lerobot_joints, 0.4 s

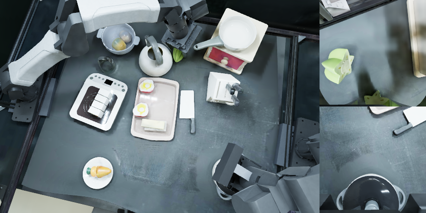R joints 38 81 53 -48 16 48, -125 -251 93, 11 34 -93, 96 -29 0, 39. L joints 25 153 141 -60 -3 -37, 265 -10 24, 21 -24 -95, -39 -91 14, 57. Camera -114 -29 712, 23 6 -97, 20 -98 -1
{"right_j1.pos": 37.5, "right_j2.pos": 80.9, "right_j3.pos": 52.9, "right_j4.pos": -48.2, "right_j5.pos": 15.8, "right_j6.pos": 48.0, "right_grip.pos": 53, "left_j1.pos": 25.2, "left_j2.pos": 152.7, "left_j3.pos": 140.6, "left_j4.pos": -59.8, "left_j5.pos": -3.4, "left_j6.pos": -37.1, "left_grip.pos": 77}

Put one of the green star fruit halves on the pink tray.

{"right_j1.pos": 37.5, "right_j2.pos": 79.9, "right_j3.pos": 56.5, "right_j4.pos": -53.0, "right_j5.pos": 15.5, "right_j6.pos": 47.6, "right_grip.pos": 54, "left_j1.pos": 24.6, "left_j2.pos": 152.1, "left_j3.pos": 138.9, "left_j4.pos": -57.5, "left_j5.pos": -4.6, "left_j6.pos": -37.4, "left_grip.pos": 76}
